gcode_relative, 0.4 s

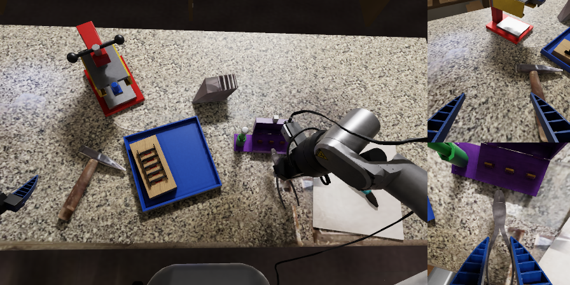R 351 -249 69, 5 14 -99, 23 -97 -13, 33. L 336 426 130, 75 -29 -60, -35 -94 1, 102. Camera 156 -12 848, 34 -6 -94, -1 -100 6

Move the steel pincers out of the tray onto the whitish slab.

T1 G91 G1 X-9.7 Y-101.8 Z-2.9 A-4.6 B-2.7 C-10.5 S0.0
